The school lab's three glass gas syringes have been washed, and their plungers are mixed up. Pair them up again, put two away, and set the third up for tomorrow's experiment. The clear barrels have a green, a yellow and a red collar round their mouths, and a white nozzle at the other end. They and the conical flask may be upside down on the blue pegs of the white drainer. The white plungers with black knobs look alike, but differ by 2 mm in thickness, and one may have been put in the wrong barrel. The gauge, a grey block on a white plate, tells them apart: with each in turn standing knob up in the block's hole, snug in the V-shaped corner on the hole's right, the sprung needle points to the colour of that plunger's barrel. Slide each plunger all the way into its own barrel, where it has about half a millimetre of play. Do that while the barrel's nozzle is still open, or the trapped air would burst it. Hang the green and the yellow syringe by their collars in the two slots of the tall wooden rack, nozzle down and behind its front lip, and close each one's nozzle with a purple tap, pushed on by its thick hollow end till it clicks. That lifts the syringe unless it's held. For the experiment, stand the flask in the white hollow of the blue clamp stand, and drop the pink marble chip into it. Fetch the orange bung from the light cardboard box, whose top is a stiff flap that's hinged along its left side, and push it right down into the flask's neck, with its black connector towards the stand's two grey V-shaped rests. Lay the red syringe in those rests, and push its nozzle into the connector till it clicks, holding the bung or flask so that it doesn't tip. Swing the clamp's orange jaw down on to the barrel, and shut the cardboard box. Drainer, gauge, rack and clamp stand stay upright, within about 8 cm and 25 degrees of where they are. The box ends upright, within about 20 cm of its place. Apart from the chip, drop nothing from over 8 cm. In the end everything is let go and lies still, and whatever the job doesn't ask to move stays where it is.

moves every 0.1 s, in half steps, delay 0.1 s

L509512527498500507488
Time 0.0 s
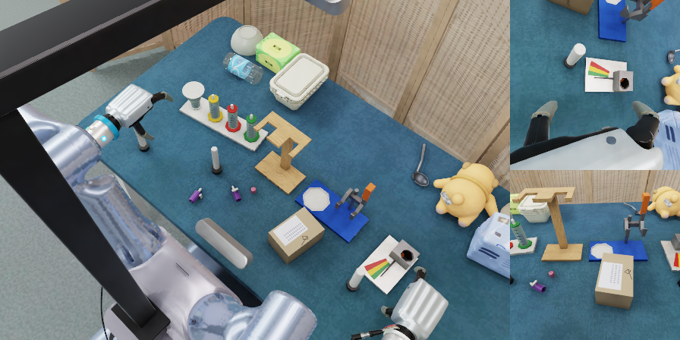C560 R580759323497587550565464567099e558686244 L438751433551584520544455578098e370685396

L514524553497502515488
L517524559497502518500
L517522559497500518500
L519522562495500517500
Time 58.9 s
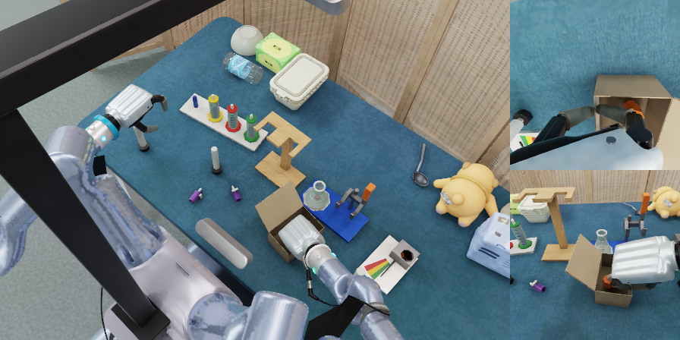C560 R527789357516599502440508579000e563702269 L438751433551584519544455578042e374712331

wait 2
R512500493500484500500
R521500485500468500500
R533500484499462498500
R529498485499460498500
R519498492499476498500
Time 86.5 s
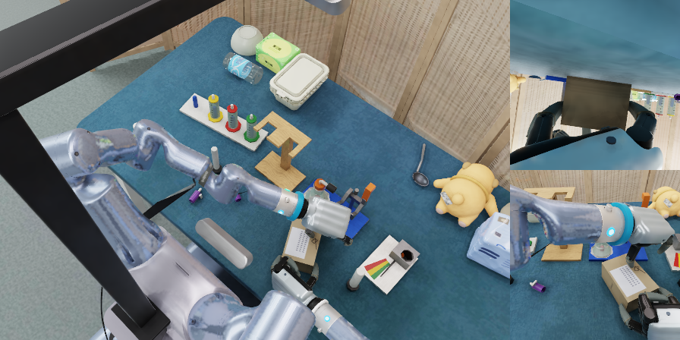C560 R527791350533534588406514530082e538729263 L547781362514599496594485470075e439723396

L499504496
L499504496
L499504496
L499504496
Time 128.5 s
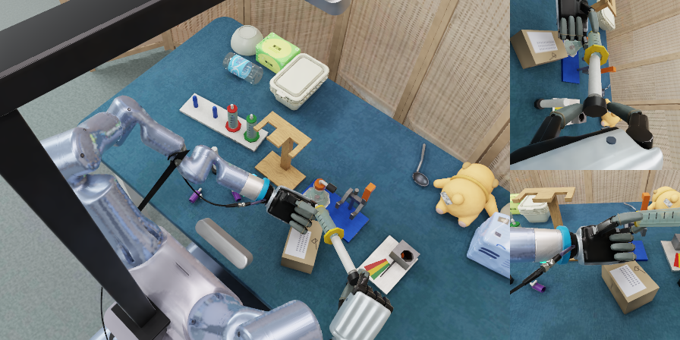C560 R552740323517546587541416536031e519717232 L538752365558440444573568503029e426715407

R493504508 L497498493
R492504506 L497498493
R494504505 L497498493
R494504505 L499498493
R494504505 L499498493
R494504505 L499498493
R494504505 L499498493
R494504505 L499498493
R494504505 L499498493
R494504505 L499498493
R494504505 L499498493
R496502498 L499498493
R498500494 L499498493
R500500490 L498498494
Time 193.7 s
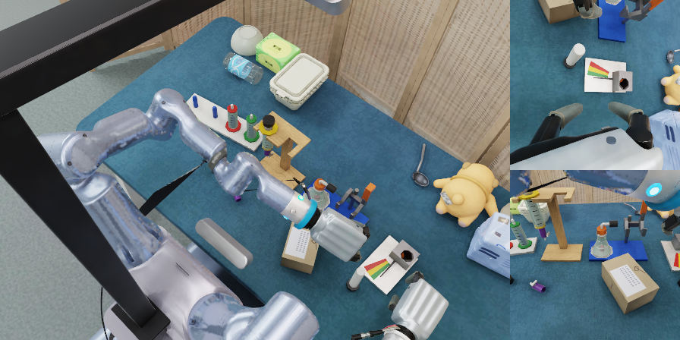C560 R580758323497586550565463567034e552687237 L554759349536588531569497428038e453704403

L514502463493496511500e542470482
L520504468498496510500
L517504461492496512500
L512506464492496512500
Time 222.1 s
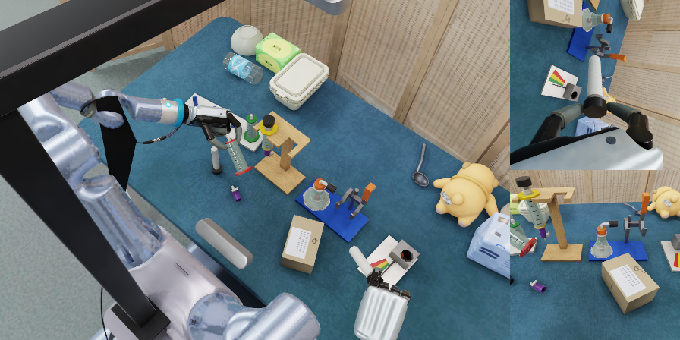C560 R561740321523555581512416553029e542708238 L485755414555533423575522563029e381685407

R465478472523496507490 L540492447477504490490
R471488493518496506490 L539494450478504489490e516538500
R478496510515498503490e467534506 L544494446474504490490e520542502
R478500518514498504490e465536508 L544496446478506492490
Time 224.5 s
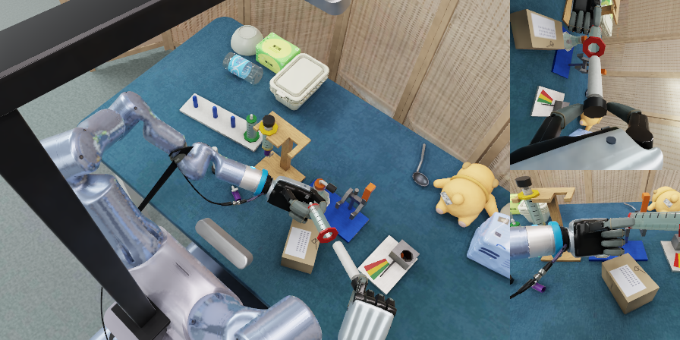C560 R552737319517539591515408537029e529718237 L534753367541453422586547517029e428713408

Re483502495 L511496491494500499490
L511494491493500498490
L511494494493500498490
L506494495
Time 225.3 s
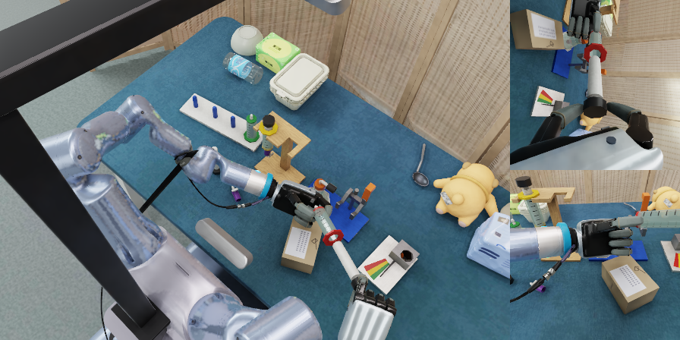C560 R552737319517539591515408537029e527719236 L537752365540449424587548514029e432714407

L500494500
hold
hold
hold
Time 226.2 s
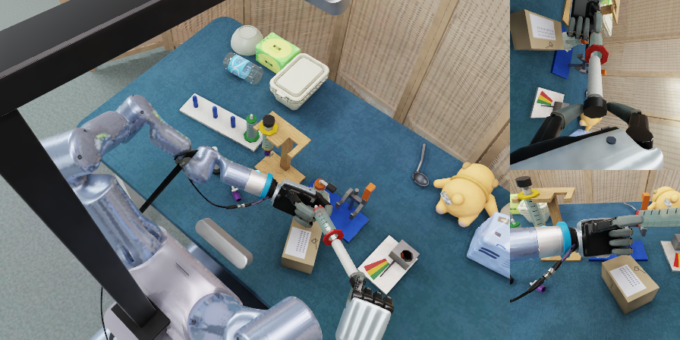C560 R552737321518538591515408536029e526720237 L537752365540449424587548514029e432714407

R496504511
R496502511
R496502511
R496504514
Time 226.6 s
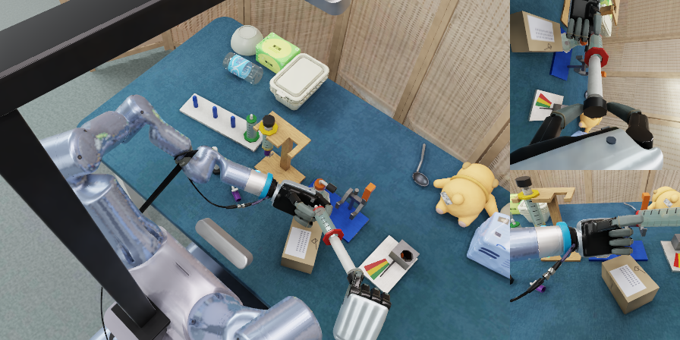C560 R551738323518538591515408536029e526721238 L537752365540449424587548514029e432714407

R494504512
R496504508 L500500497
hold
hold
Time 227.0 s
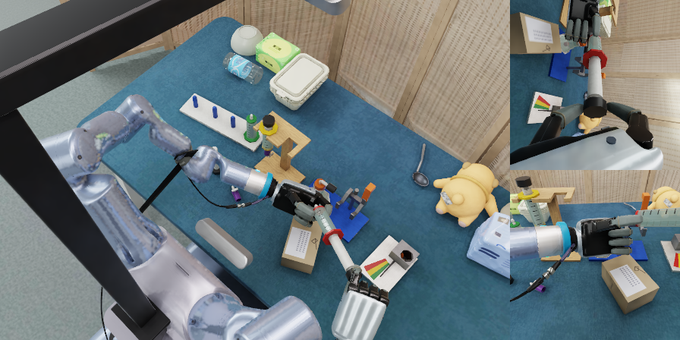C560 R550738324518538591515408535029e526722239 L537752365540449424587548514029e432714407

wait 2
R494508518
R488512536
R485516545
R485516545
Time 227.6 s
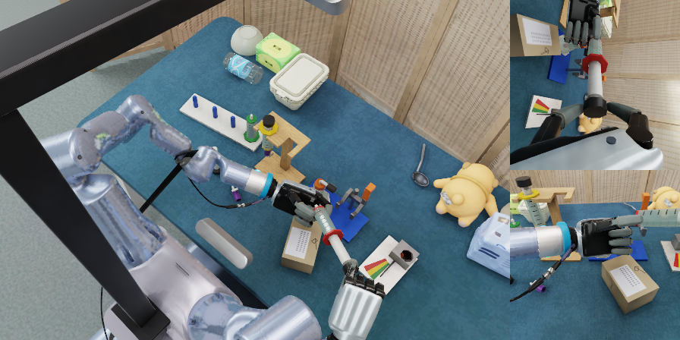C560 R549739329518538591515408536029e526724241 L537752365540449424587548514029e432714407

R486514543
R489512537
R491510530
R493508523
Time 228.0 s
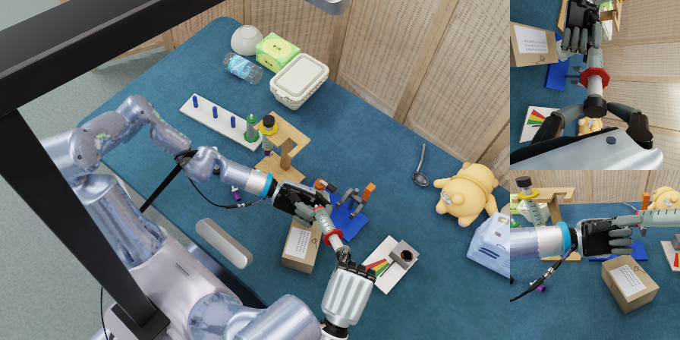C560 R547742337518538591515408536029e525728246 L537752365540449424587548514029e432714407

R494506518
R496504514e513504516
R497504513e515504516
R496504511
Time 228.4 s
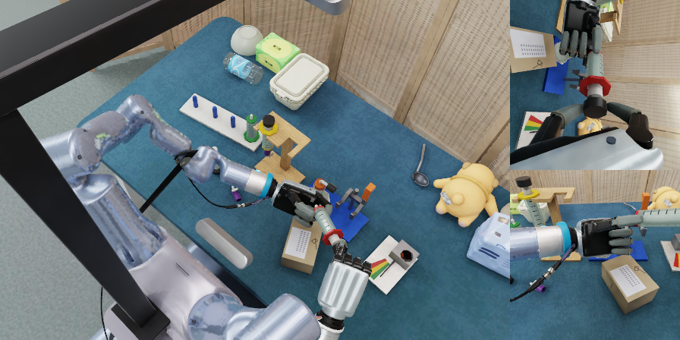C560 R545743341518538591515408536029e525729249 L537752365540449424587548514029e432714407

R496504511
R496504511
R498502507
R498502504
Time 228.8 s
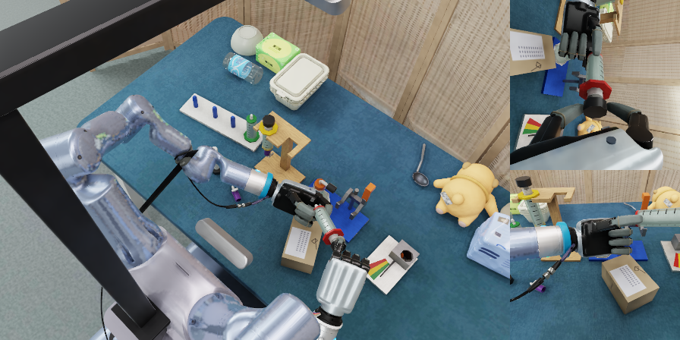C560 R545744342518538591515408536029e526730251 L537752365541449424587548514029e432714407

R498502504
R498502504
R497502503
R497502503
R497502503
R497500503
R497500503
R497502503
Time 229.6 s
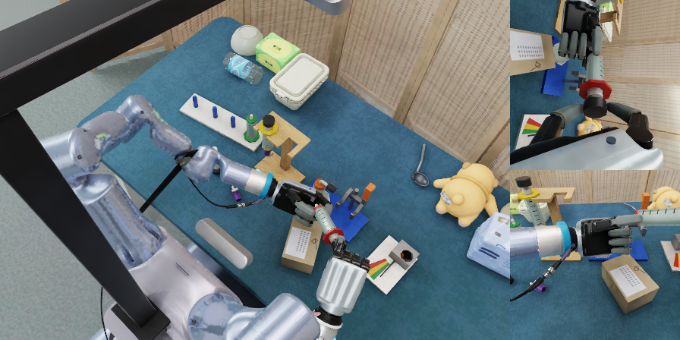C560 R545744343519538591515408535029e526730252 L538752365541449424587548514029e432714407

R497502503
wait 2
R497502503501498502540
R497502503501498502540
R497500503500498500525
R503498497500500500508 L502502506
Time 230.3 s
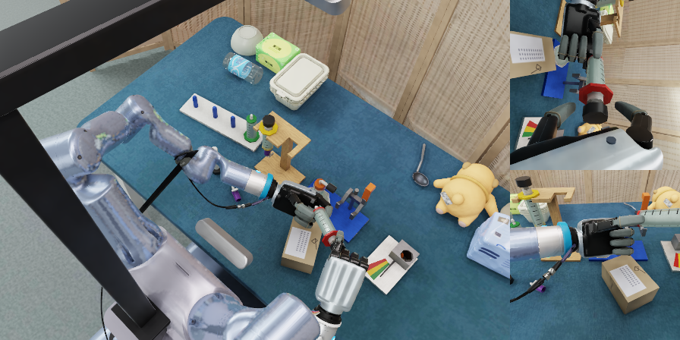C560 R544744343517538591515408536054e526731252 L537751364539449424587547513029e432714407

R503498497500500500505 L502502506
L501502504
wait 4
R500500503504494515500
R499502506507486528500
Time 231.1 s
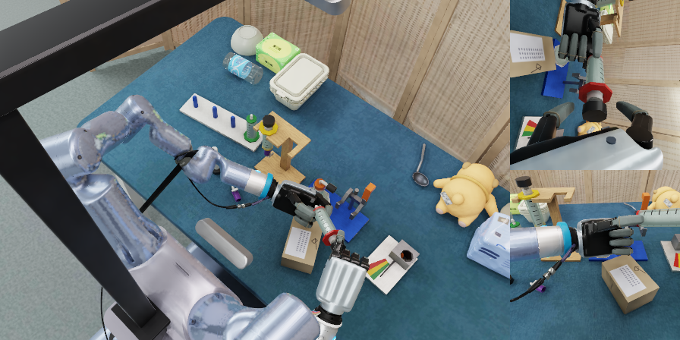C560 R545744343515538591517408535056e526730252 L537752364540449424587548513029e432714407

R499504508504484530500
R499504508504484530500
R499504508504484530500
R501504507504486530500
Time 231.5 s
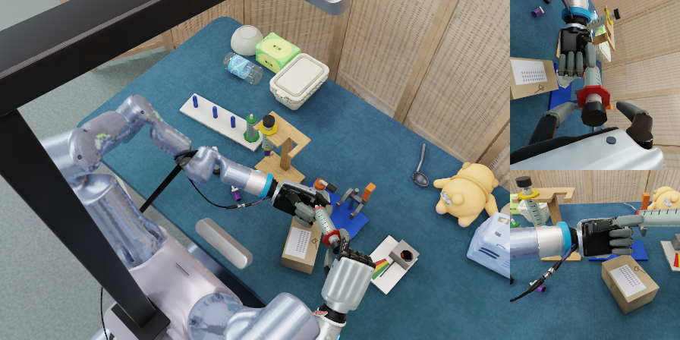C560 R544744344498535594532411534057e528730252 L537752365540449424587548514029e432714407

R499504508505484529500
R499506508505484529500e524496514
R499506508504484530500e526494513
R499504508505484532500
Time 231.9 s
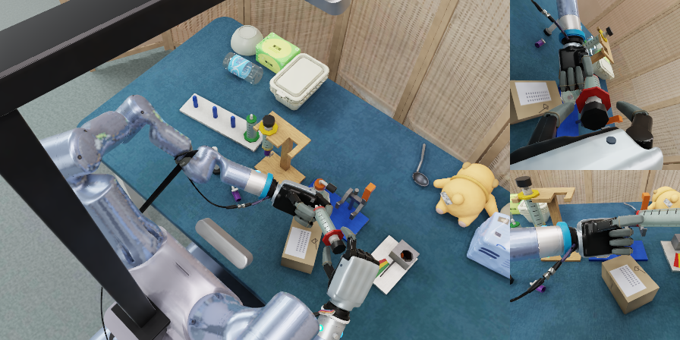C560 R544745346477527594549420535057e531729253 L537752365540449424587548514029e432714407

R499504508505484529500
R499504508505484529500
R500506510504484530500
R498506510504484530500
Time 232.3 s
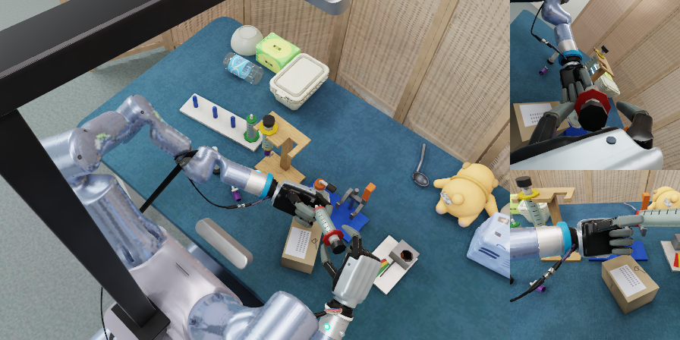C560 R544745347461515591562432538057e534728254 L537752365540449424587548514029e432714407

R498504507503490516500
R500504503
hold
hold
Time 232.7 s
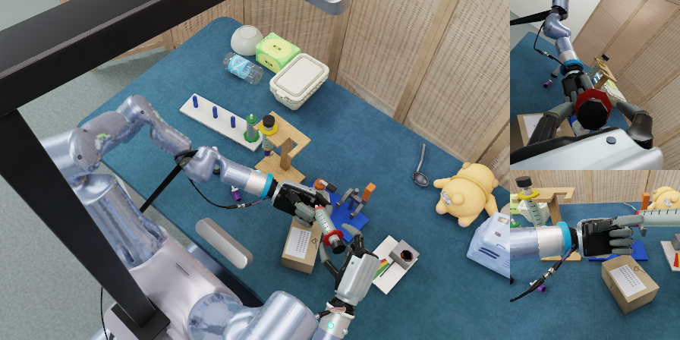C560 R544746348454509588567438541057e536728255 L537752365540449424587548514029e432714407

hold
R500500500500500500460
R500500500500500500460
R501500502500500500460
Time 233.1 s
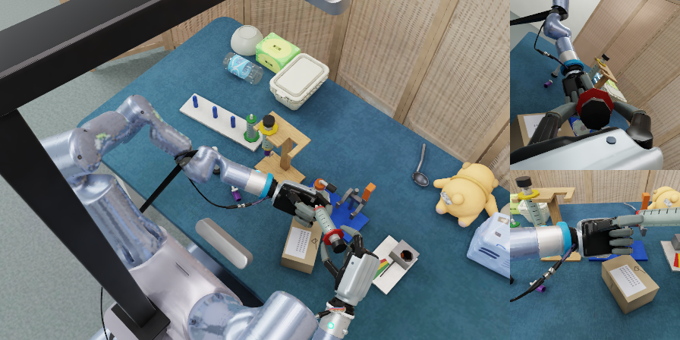C560 R544746348454509588567438541047e536728255 L537752365540449424587548514029e432714407

R500500500500500500460
R500500500500502500460
hold
hold
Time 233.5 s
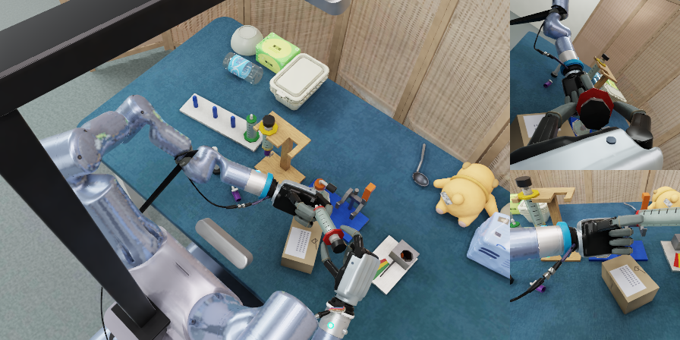C560 R544746348454509588567438541047e535728255 L537752365540449424587548514029e432714407

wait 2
L500500500500502500528
L500500500500502500528
L499500498500500500516
L500502500501500502506
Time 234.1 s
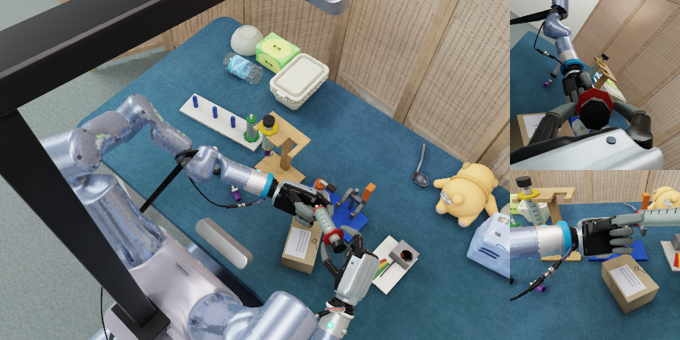C560 R544746348455509589567438541047e535728255 L537751364539448424587548513042e432713407

hold
hold
hold
hold
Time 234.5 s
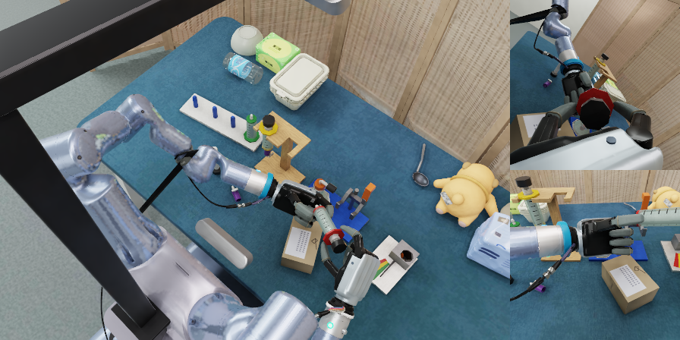C560 R544746348455509589567438541047e536727255 L537752364540449424587548513044e432713407

hold
R507488484498498501490 L488516523
R518476468 L475532546
R515486475 L481526534
R511494486493498516490 L488512517509496505500
R511494488487496531490 L488508517513490513500
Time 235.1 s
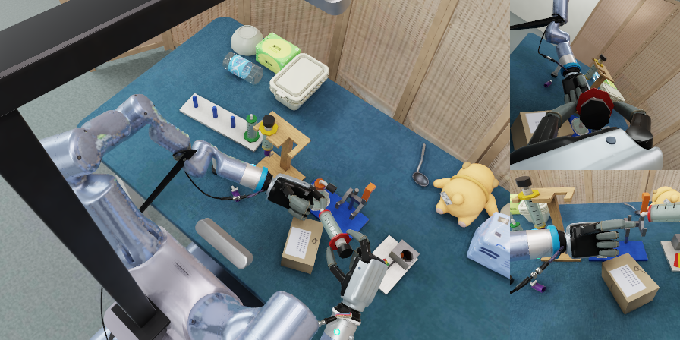C560 R546743344454509588568440542047e538723250 L534756371541450423586549515044e431713408

R518500491484494534490 L496496524518484522500
R522504498481494534490 L505480519520482528500
R522508505481494534490 L513456513518486529500
R523508510481494534490 L515450509520490531500
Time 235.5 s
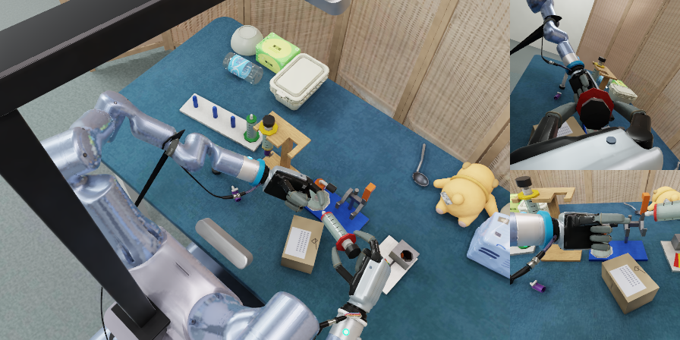C560 R550742344449506586579463549047e544714244 L535753374554469422577557530044e420714409

R525512515481494534490 L519440508530496530500
R526510520481494534490 L522438511533502528500e567456538
R527512524480494532490 L522442505534508524500e582420557
R527512527481494534490 L522448505535512521500
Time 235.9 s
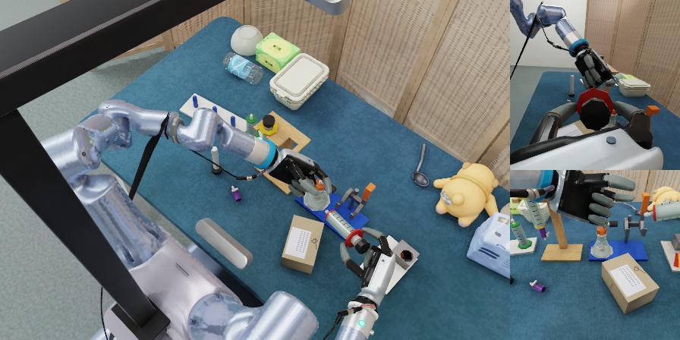C560 R555744347444504583583491556047e551703244 L539741375559495419563565542044e424715407

R528516529481496534490 L519454505534514519500
R527518530480496532490 L519460508532514518500
R525516531481496531490 L516472513534516516500
R526516533481496531490 L514478514534516514500
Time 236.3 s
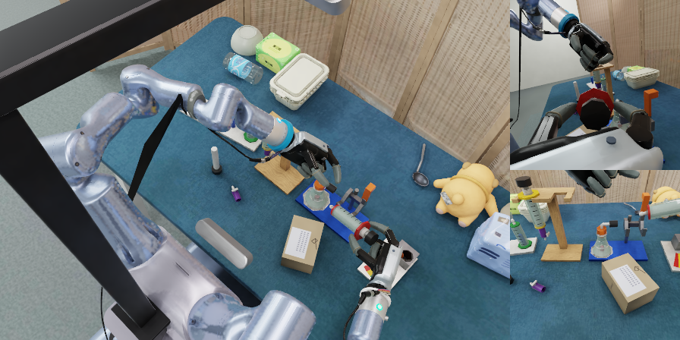C560 R560748354442501581580520557047e559693249 L543732376549523416560562552044e439696414

R525518534480498532490 L513488516533516512500
R525518534478498530490 L510496515533518512500
R524520532480498532490 L506504521532516510500
R522520534480498532490 L505508522533516509500
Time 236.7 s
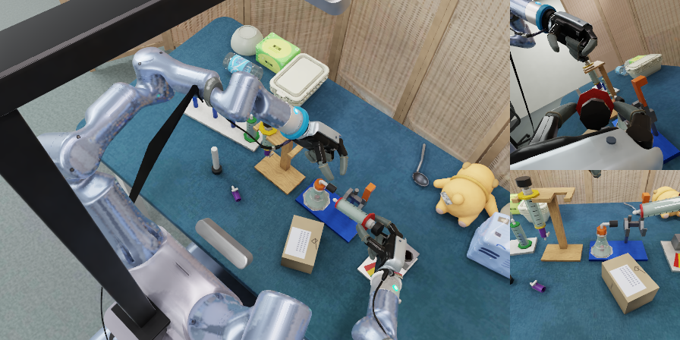C560 R565752361441498581571546553047e565683257 L545730380536547419562553558044e448684413

R518520532480498532490 L503518523535518508500
R517520530480500529490 L503520523533518506500
R516522526480500529490 L502526524533516506500
R513520526480500532490 L502528524533516506500
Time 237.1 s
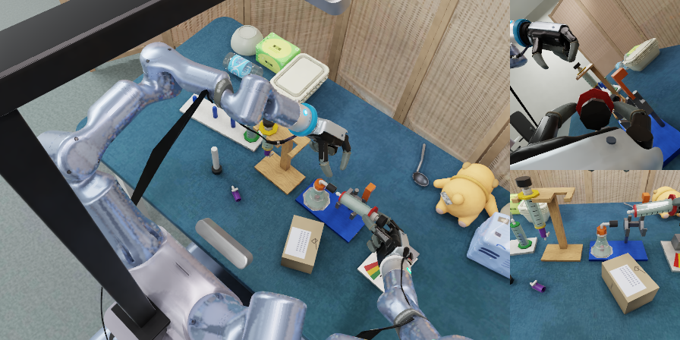C560 R569757367442495581557569545047e568678266 L546734384523567429567542561044e453680411

R509522524481500534490 L499534524533518506500
R505524522481500534490 L498538523535518505500
R503524516482502535490 L498542523535518505500
R500524513482502535490 L496544521535520505500
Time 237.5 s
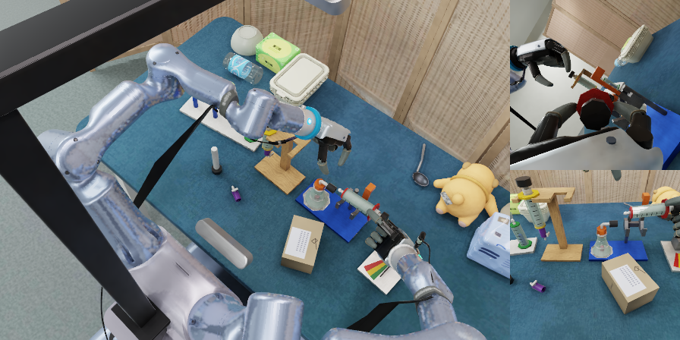C560 R571761371444493582539586534047e569682272 L546741390512584447573529562044e456679409

R498534507486502527490 L495544519534518504500
R494542505489502519490 L494546518534518504500
R494528502493500511490 L494546518535518502500
R496508501 L493544516534518504500
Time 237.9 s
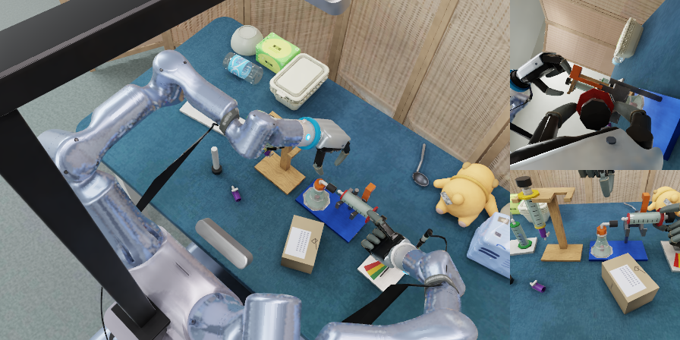C560 R571768372446492584524594525047e568688278 L545750395504595468580516558044e458681408

L495528507520510502500
L495524507518510501500
L496526508524512501500
L493530508523510502500
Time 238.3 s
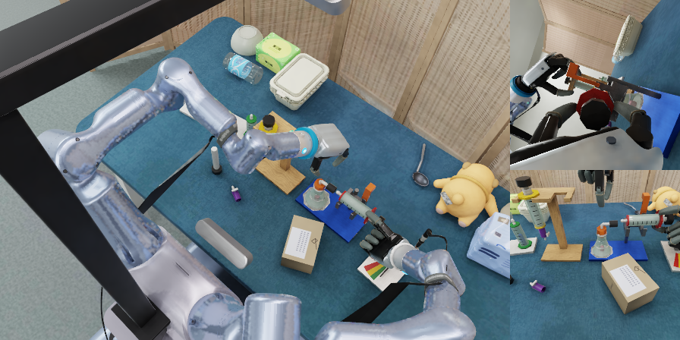C560 R571769372446492584523594524047e568688279 L544756398501599486584507553044e459685406

L497522503514508501500
L498518501508504501500
L498516501507502499500
L497518500506502501500
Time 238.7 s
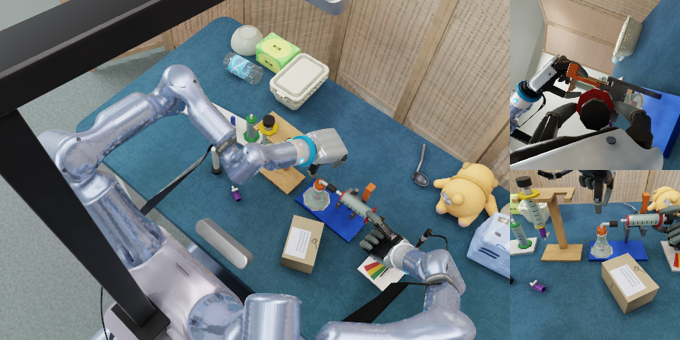C560 R571769372446492584523594524047e568688279 L544760399501600495587502550044e460687405

L497518500506504501500
L498516501506504501500
L497512500
L499508498
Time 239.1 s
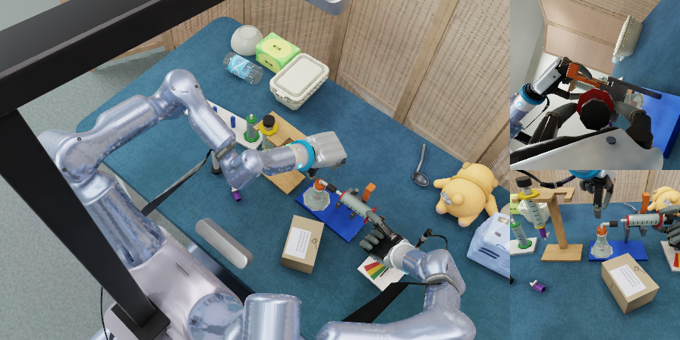C560 R571769372446492584523594524047e568688279 L543762399500600499588500548044e461689404

L499506498
L499504498
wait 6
R501508504501504502490 L499520498
R501518507501506502490 L499538498
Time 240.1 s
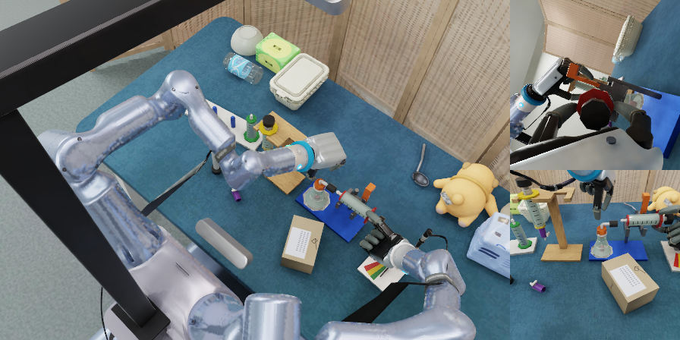C560 R571769373446492584523594524047e568689279 L543764399500600499588500548044e461690404

R499514506 L499530498
R500514500 L500522500
R502516499 L501522502
R499512498 L499518498
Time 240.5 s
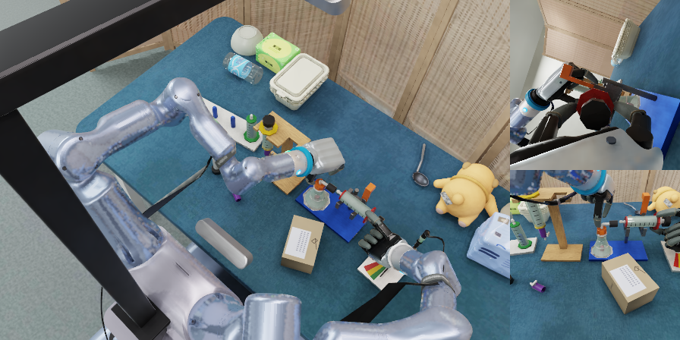C560 R571771374448491585523594524047e568691279 L543770399500600499588500548044e461694402

R497506500 L502516499
R498504501 L501518502
R497504503 L497518500
R497504503 L499510498
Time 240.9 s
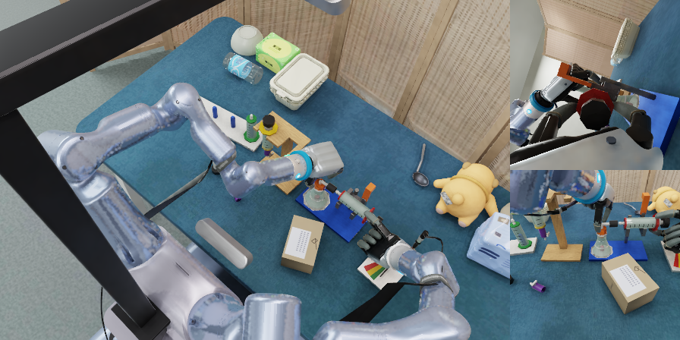C560 R571772374448491585523594524047e568692280 L543773399500600499588500548044e461697401

R497504503 L500508500
R497504503 L501510502
R497504503 L500514500
R497504503 L500514500
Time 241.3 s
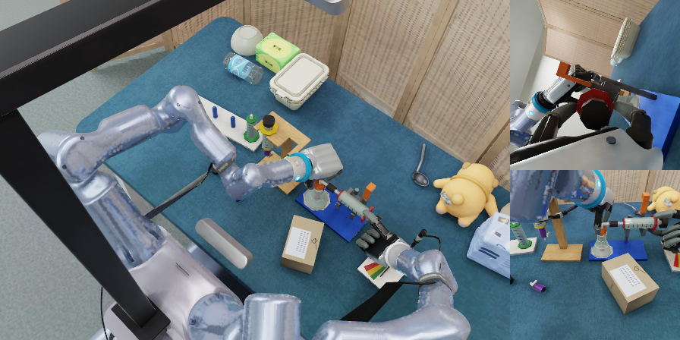C560 R570772375448491585523594524047e568691280 L543775399500600499588500548044e460698401

R497504503 L500510500
R497502500
R499502498
hold
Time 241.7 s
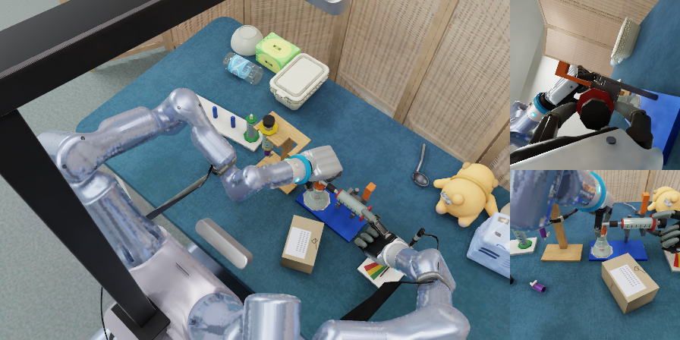C560 R569772375448490585523594524047e568691281 L543777399500600499588500548044e460699400

R503502497
R503502497
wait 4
L500500500503500500470
L500500500503500500470
L500498500500500500489
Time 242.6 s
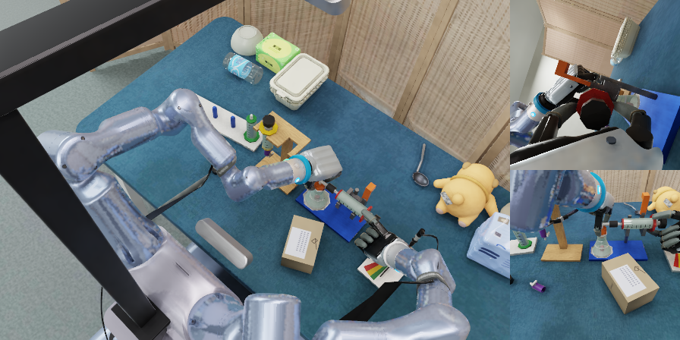C560 R569772375448491585523594524047e568691281 L543777399500600500588500548031e461699400

L500498500500500500495
L500498500500500500495
L500498500500500500495
L500498500500500500505
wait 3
R497502503
R493502508
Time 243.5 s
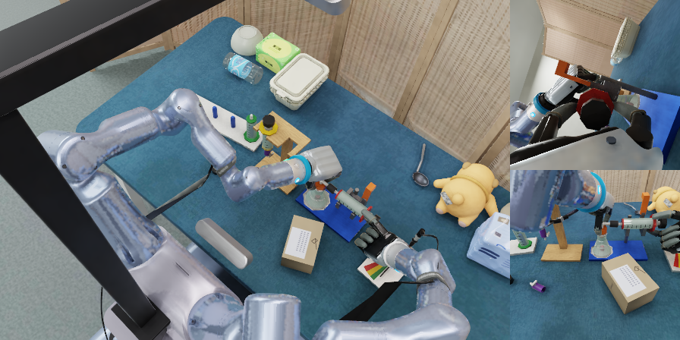C560 R569772375448491585523594524047e568691281 L543777399500600500588500548028e461699400

R490500510
R486500511
R485500510
R483500511
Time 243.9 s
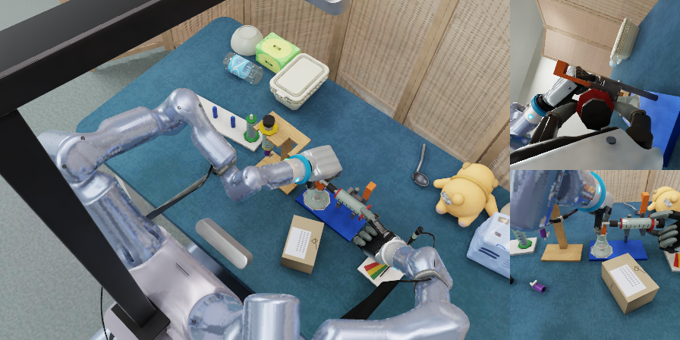C560 R568773376449491586523594524047e568691282 L543777399500600500588500548028e461699400

R485500507
R490500503
R491500502
R491500502
